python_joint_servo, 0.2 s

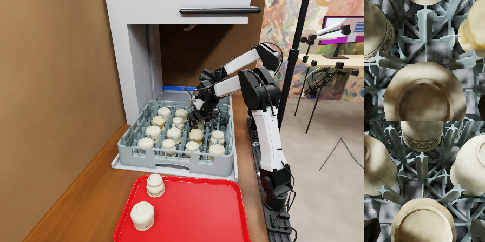R joints -21 82 48 -35 -36 -59, 311 -256 112, 47 46 -75, 71 -71 0, 80. L joints -53 115 85 -30 -6 -7, 306 -144 97, 37 -36 -86, -70 -71 -1, 94. Camera 207 764 624, 17 -85 -49, -98 -19 -2
right.servo_j([-0.370, 1.423, 0.832, -0.604, -0.627, -1.028])
right.gripper.move(0.080)
left.servo_j([-0.924, 2.011, 1.492, -0.519, -0.099, -0.119])
left.gripper.move(0.094)

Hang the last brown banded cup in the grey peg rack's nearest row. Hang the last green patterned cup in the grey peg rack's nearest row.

right.servo_j([-0.375, 1.270, 0.826, -0.610, -0.640, -0.941])
right.gripper.move(0.081)
left.servo_j([-0.926, 1.907, 1.492, -0.520, -0.102, -0.108])
left.gripper.move(0.093)
